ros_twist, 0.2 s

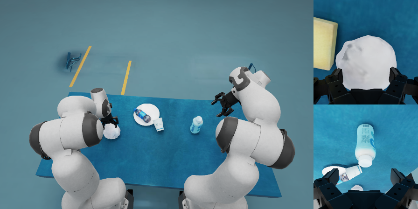R 489 -371 252, -11 58 -81, -98 -18 1, 85. L 445 322 81, -24 -4 -97, 24 -97 -2, 68. Camera -84 -15 1134, 57 1 -82, 1 -100 -1

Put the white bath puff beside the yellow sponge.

right_twist: {linear: {x: 0.000, y: 0.000, z: 0.000}, angular: {x: 0.00, y: 0.00, z: 0.00}}
right_gripper: {position: 0.085}
left_twist: {linear: {x: 0.001, y: 0.000, z: 0.001}, angular: {x: 0.00, y: 0.03, z: 0.00}}
left_gripper: {position: 0.085}
